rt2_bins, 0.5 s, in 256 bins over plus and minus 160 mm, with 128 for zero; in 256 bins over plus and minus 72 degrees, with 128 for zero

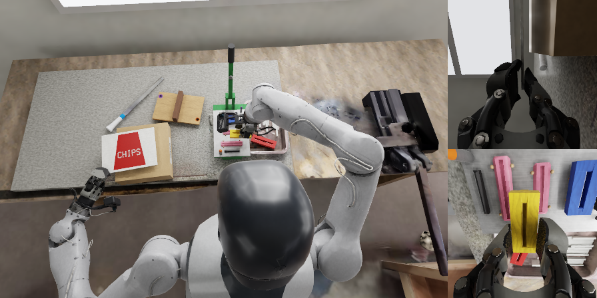R 454 -31 99, 0 24 -97, 100 -6 -2, 33. L 326 515 91, 90 -43 -3, -2 1 -100, 3. Camera 57 57 1015, 34 -1 -94, -6 -100 -1

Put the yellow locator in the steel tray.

0 107 68 120 129 126 132 209 128 128 128 128 128 128 255
